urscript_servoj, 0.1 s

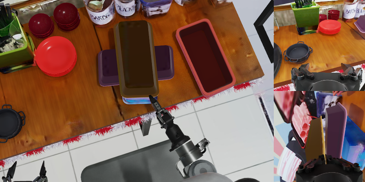R joints 73 -77 -159 122 93 4 -16, 382 -120 130, 97 24 0, 0 0 -100, 6. L joints 117 -68 -71 -137 -24 33 31, 296 319 129, 78 -24 -58, -29 -96 0, 89. Camera 134 9 1248, 24 -8 -97, -31 -95 0
servoj([1.2660, -1.3379, -2.7688, 2.1217, 1.6313, 0.0630, -0.2842]) # right
rq_move(238) # right
servoj([2.0473, -1.1866, -1.2412, -2.3943, -0.4273, 0.5792, 0.5372]) # left
rq_move(0) # left

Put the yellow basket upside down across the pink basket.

servoj([1.2799, -1.3360, -2.7659, 2.0901, 1.6389, 0.0590, -0.3025]) # right
rq_move(255) # right
